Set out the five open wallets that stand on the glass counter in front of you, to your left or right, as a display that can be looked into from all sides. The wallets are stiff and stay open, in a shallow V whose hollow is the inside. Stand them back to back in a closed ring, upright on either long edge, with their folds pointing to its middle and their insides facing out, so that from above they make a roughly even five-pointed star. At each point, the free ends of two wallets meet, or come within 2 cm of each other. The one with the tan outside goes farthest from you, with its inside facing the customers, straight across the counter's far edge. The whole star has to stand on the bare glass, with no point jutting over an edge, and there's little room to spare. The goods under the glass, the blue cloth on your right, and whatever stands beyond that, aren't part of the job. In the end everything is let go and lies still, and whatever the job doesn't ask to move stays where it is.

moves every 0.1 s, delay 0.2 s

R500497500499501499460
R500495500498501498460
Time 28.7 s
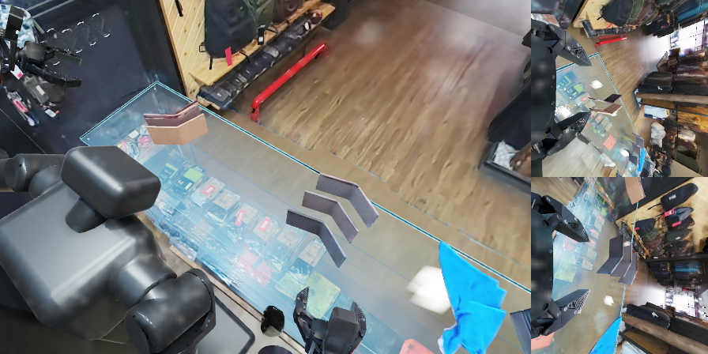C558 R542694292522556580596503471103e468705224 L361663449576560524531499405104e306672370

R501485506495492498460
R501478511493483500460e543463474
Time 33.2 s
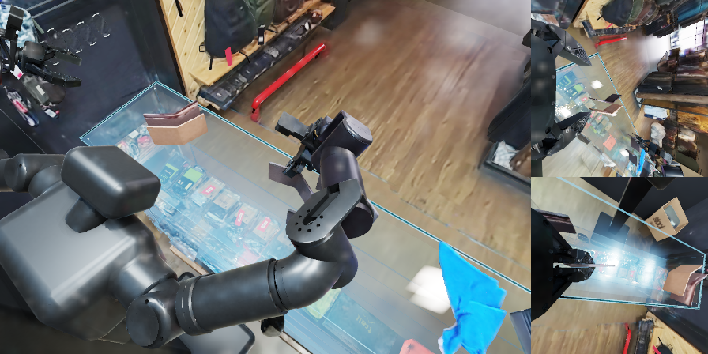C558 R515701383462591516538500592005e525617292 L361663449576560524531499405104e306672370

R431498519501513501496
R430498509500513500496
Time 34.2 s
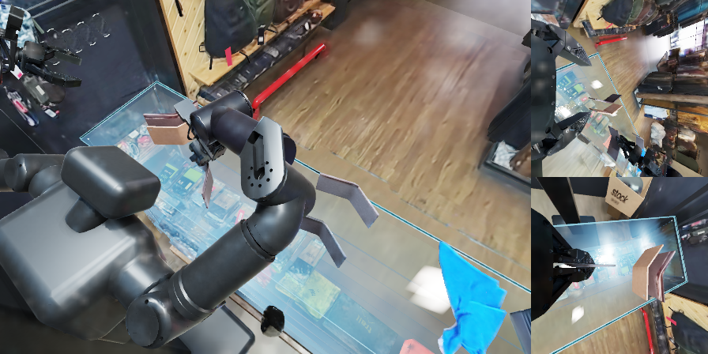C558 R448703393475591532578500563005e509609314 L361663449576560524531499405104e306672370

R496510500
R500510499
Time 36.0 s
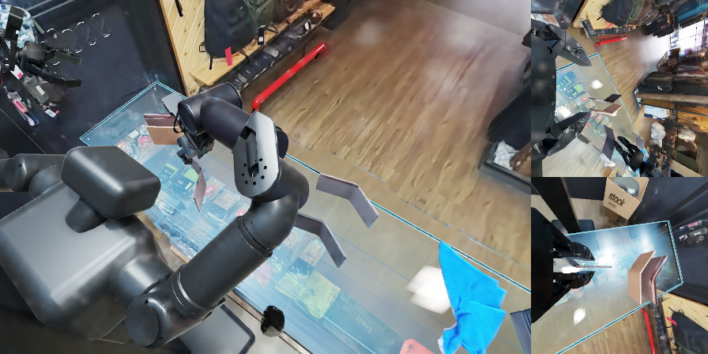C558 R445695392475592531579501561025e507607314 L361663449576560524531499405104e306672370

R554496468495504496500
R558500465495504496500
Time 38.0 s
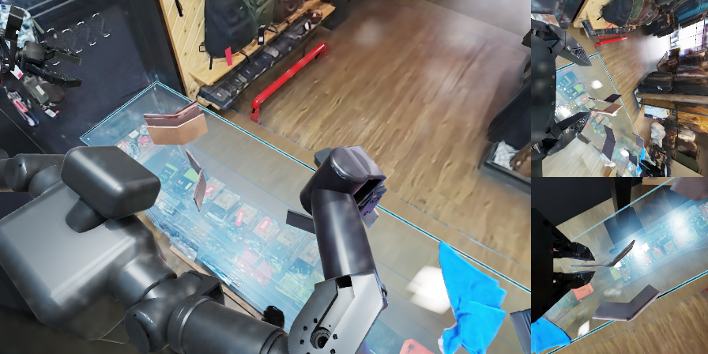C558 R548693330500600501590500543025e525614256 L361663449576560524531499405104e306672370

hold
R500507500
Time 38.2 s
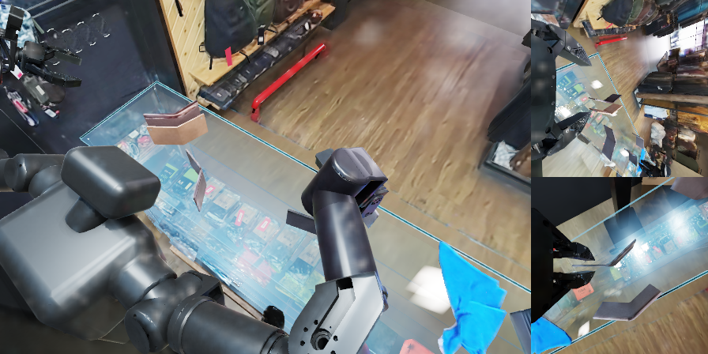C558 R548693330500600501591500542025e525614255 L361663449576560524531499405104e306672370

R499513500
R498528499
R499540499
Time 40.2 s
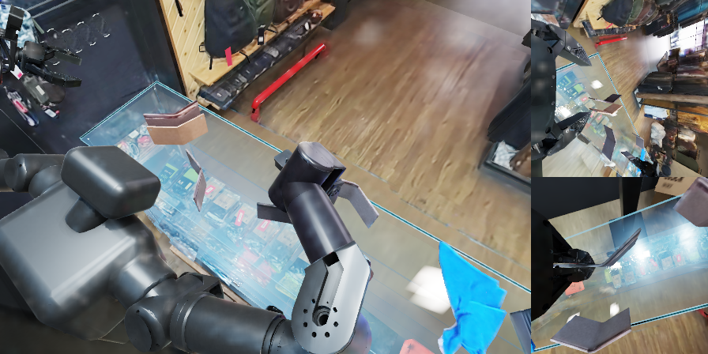C558 R526701339499600500578501563005e526613264 L361663449576560524531499405104e306672370

R437500527500479499496e495494544
R438504525500480499496e494497547
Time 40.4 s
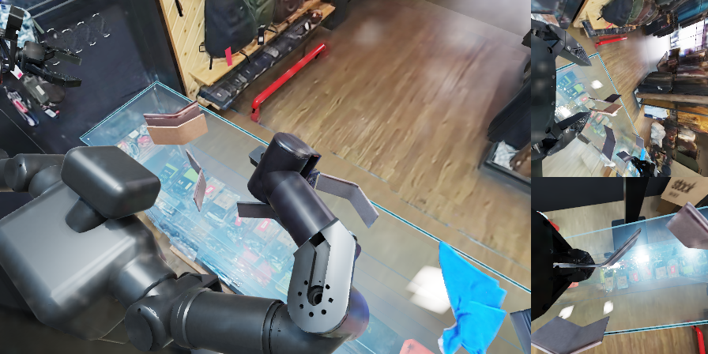C558 R513701344499600500569501573005e525611271 L361663449576560524531499405104e306672370

R439507525500480500496
R458507516499486501496
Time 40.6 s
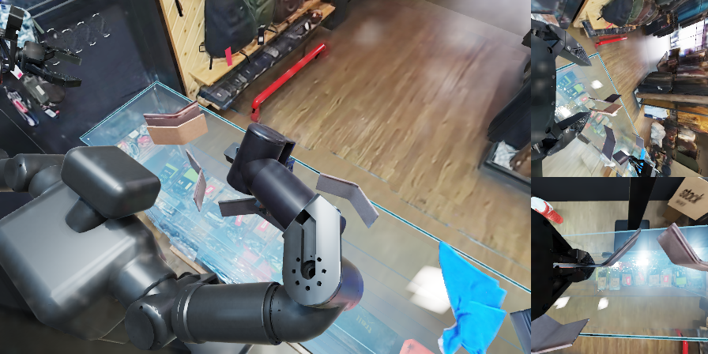C558 R500701349500600500558500582005e523609279 L361663449576560524531499405104e306672370

R476505510500492500496
R491503505
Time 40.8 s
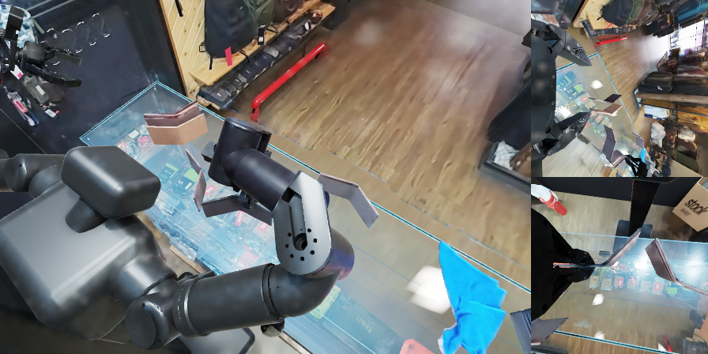C558 R489703353500600500547500588005e522609288 L361663449576560524531499405104e306672370

R496501501
hold
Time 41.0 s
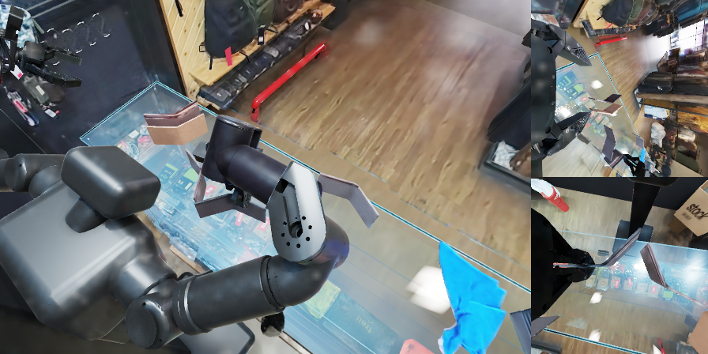C558 R486704355500600500543500590005e521608291 L361663449576560524531499405104e306672370

hold
hold
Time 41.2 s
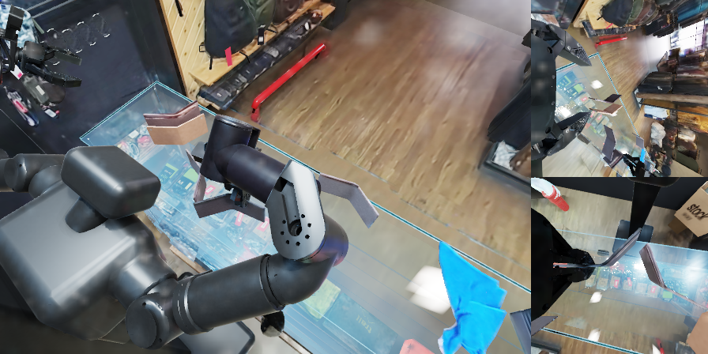C558 R485704355500600500543500591005e520608292 L361663449576560524531499405104e306672370

R500499504
R500499507
R500502512
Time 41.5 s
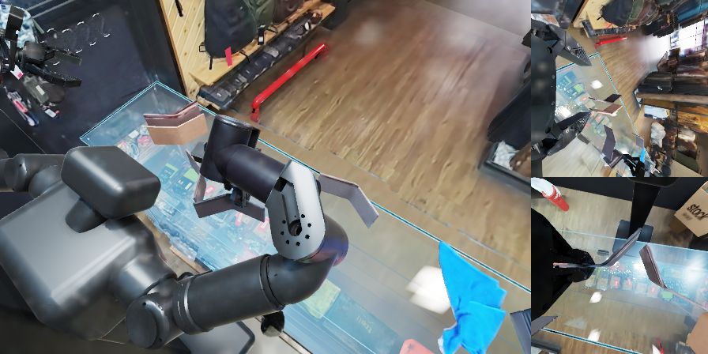C558 R485704355500600500542500591005e520608292 L361663449576560524531499405104e306672370

R500505514
R501510512
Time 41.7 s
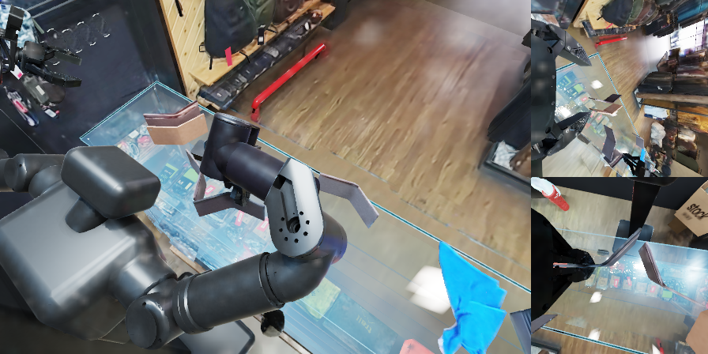C558 R485704357500600500542500591005e520608293 L361663449576560524531499405104e306672370

R501515508
R501513503
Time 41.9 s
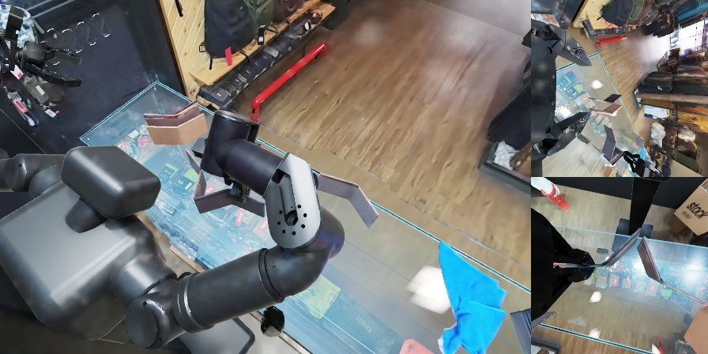C558 R485705360500600501542499591005e519609296 L361663449576560524531499405104e306672370

R500508500
R501503501499500501522
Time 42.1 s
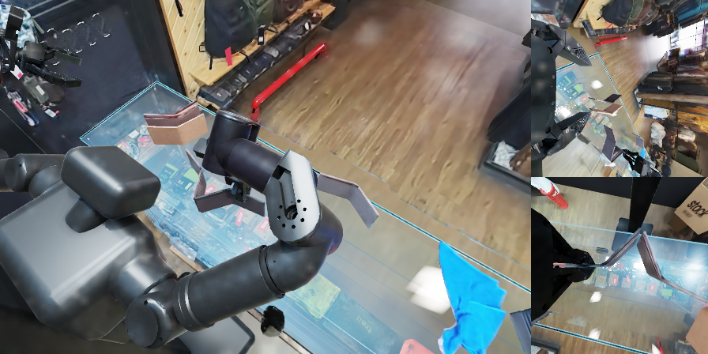C558 R485707361500600500542500591005e519610298 L361663449576560524531499405104e306672370

R501502500499500501522
R501502500500500500517
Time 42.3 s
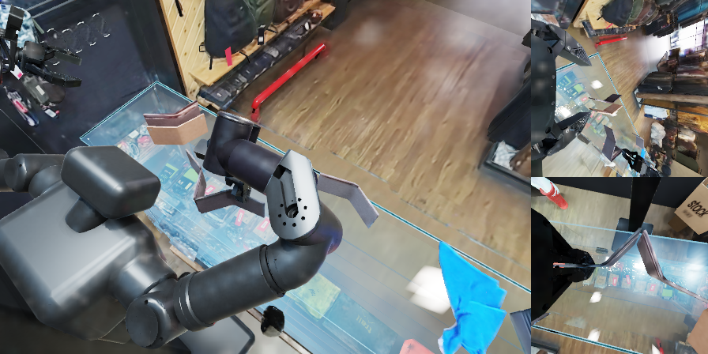C558 R485709361500600500542500591006e520611298 L361663449576560524531499405104e306672370

R501501500500500500507
R501501499
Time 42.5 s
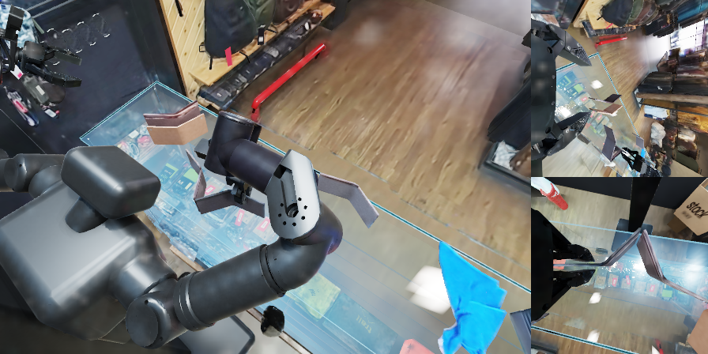C558 R485709361499600500542501591021e520611298 L361663449576560524531499405104e306672370

hold
hold
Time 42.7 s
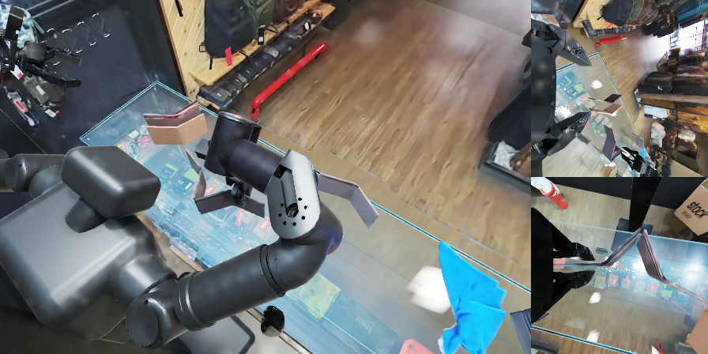C558 R485709361499600500542501591025e520611298 L361663449576560524531499405104e306672370

hold
R501492500
R500484500
R502466502
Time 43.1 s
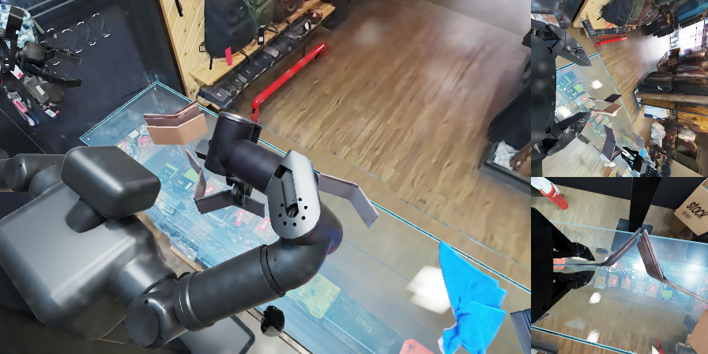C558 R485709361499600499542501591025e520611298 L361663449576560524531499405104e306672370

R502452503
R519458505502504499500
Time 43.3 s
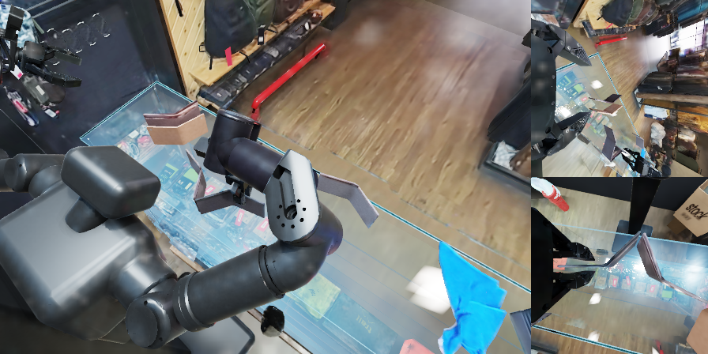C558 R485705360499600498542502591025e519609296 L361663449576560524531499405104e306672370

R534471504502508499500
R552487501501512499500
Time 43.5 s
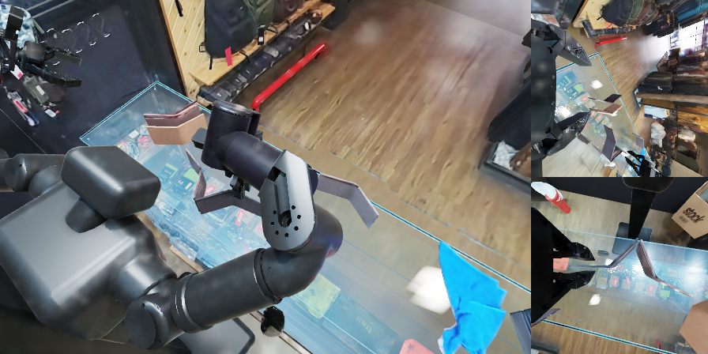C558 R486696361499600498543502590025e518605293 L361663449576560524531499405104e306672370

R562496501500514500500
R566501499500516500500
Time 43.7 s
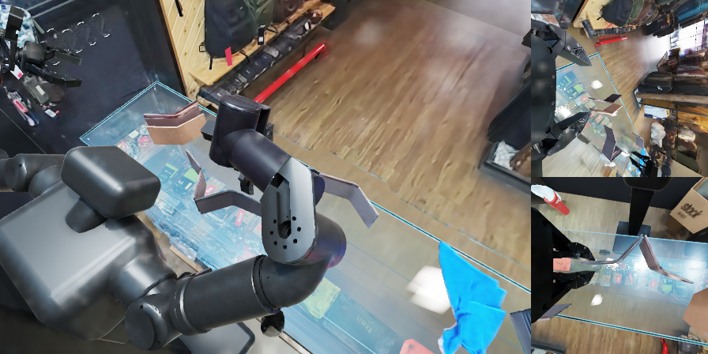C558 R495691361499600500548501588025e518604289 L361663449576560524531499405104e306672370

R566501499500516500500
R566500499500515501500
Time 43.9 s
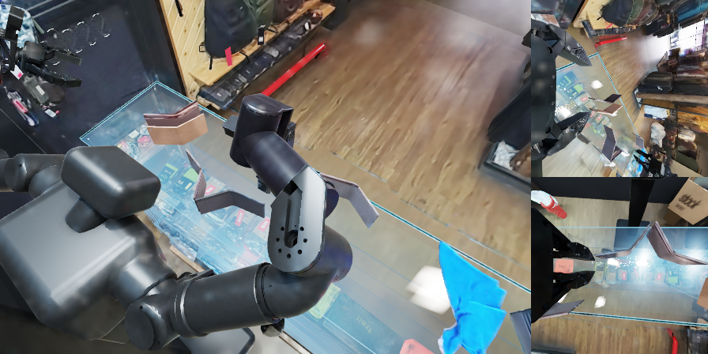C558 R507690362500600500557500582025e520605285 L361663449576560524531499405104e306672370

R567501499500515500500e510515496
R567502499500515500500
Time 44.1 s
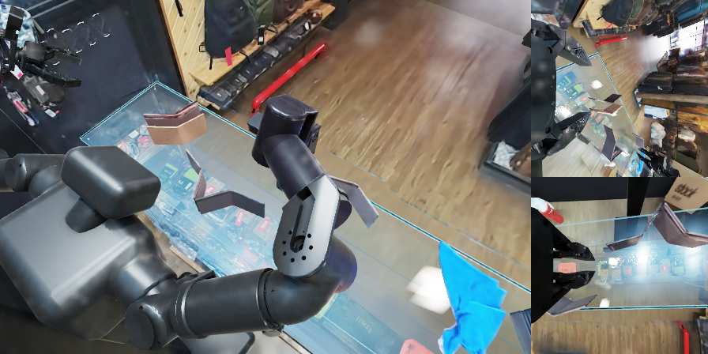C558 R521690362500600500565500576025e522607283 L361663449576560524531499405104e306672370

R564503499500515501500
R566502498499515501500
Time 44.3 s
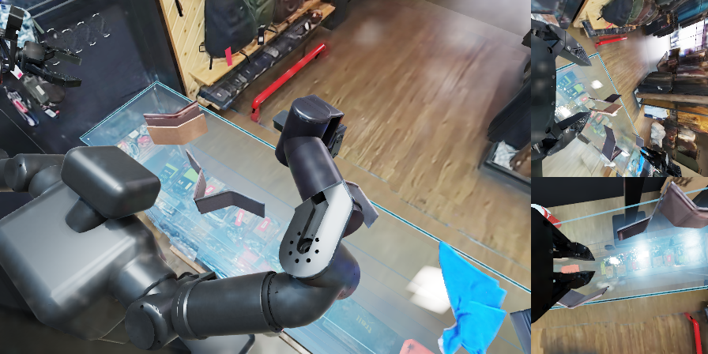C558 R535690362500600500572500569025e524610283 L361663449576560524531499405104e306672370

R566502499499515500500
R564507500500515500500
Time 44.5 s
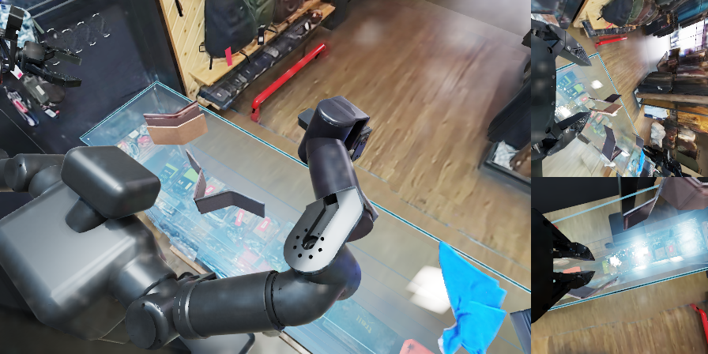C558 R548690362499600500579500561025e525613284 L361663449576560524531499405104e306672370

R561511500500514500500
R542511499499510500500
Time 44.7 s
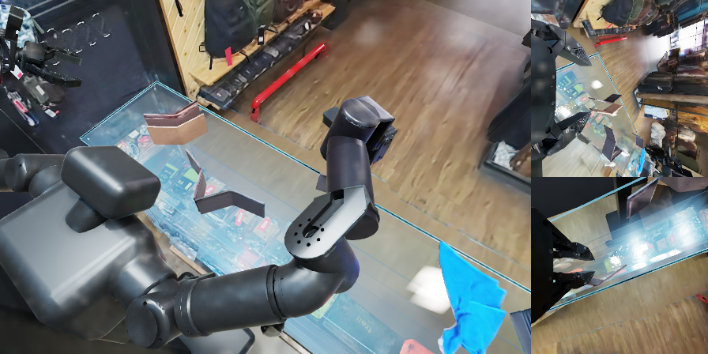C558 R561690362499600500585500553025e525616288 L361663449576560524531499405104e306672370

R523508499499505500500
R508504500
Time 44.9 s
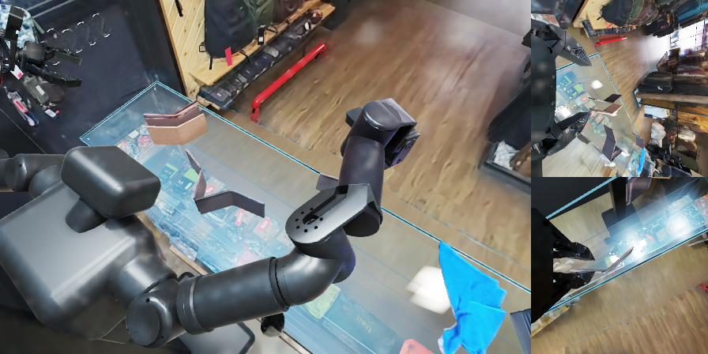C558 R572692362499600500589500545025e526619293 L361663449576560524531499405104e306672370

R503502500
hold
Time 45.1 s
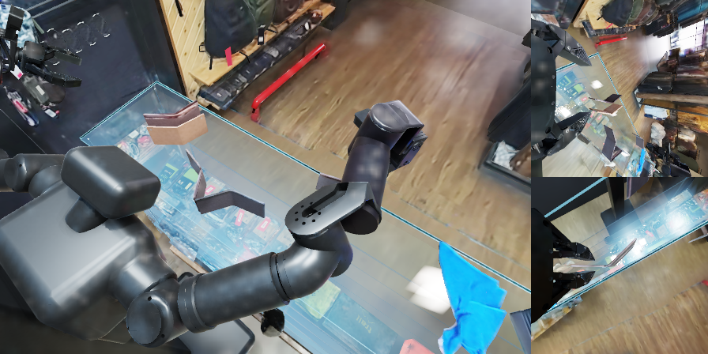C558 R576693362499600500590501543025e526621295 L361663449576560524531499405104e306672370

hold
hold
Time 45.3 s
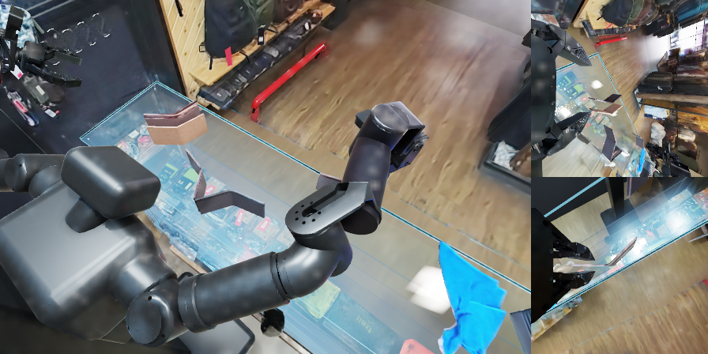C558 R576694362499600500591501542025e526622296 L361663449576560524531499405104e306672370

R499505500
R499511499500501500500
R498527499
